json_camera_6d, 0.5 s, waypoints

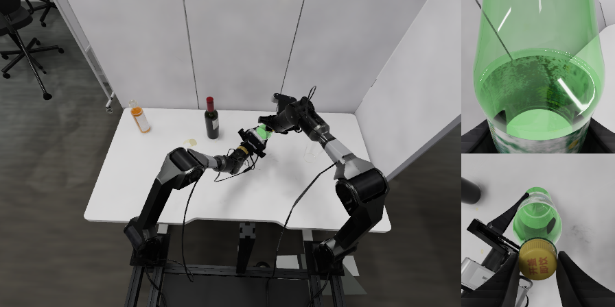R 152 -93 893, -20 12 97, 97 20 17, 30. L 128 -82 1025, 60 -58 56, 68 74 4, 54. Camera 937, 0 -55 -84
{"right": {"position": [0.152, -0.093, 0.893], "rotation": [0.172, -0.974, 0.150, 0.965, 0.197, 0.172], "gripper": 0.030}, "left": {"position": [0.128, -0.082, 1.025], "rotation": [0.436, -0.352, -0.828, 0.675, 0.737, 0.042], "gripper": 0.054}}

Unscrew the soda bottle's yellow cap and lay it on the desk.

{"right": {"position": [0.155, -0.095, 0.882], "rotation": [-0.852, -0.513, -0.098, 0.493, -0.852, 0.176], "gripper": 0.012}, "left": {"position": [0.128, -0.083, 1.025], "rotation": [0.433, -0.355, -0.829, 0.677, 0.735, 0.039], "gripper": 0.039}}
